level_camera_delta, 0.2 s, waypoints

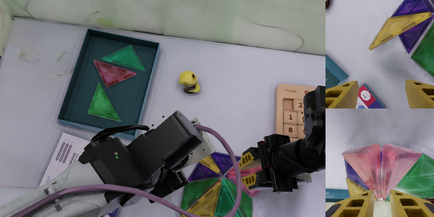R 158 764 160, -59 81 -5, 10 1 -100, 16. L 5 718 171, 24 92 31, 49 15 -86, 49. Camera 817, 0 94 35, 100 0 0

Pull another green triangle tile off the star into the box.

R501500501500500500501 L541500467522546500499
